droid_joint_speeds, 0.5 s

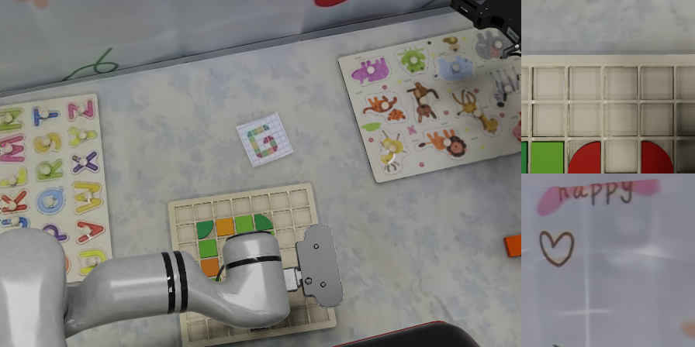R joints 10 115 -55 -86 -109 -50 122, 519 -332 239, 94 24 -24, 24 -97 -2, 64. L joints -68 -106 155 90 118 74 -180, 211 45 17, 0 0 -100, -99 10 0, 24. Camera 127 58 976, 27 -7 -96, -24 -97 0

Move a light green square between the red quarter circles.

[0.00, 0.00, 0.00, 0.00, 0.00, 0.00, 0.00, 0.00, -0.02, 0.02, -0.02, 0.05, -0.03, 0.03, -0.02, 0.67]
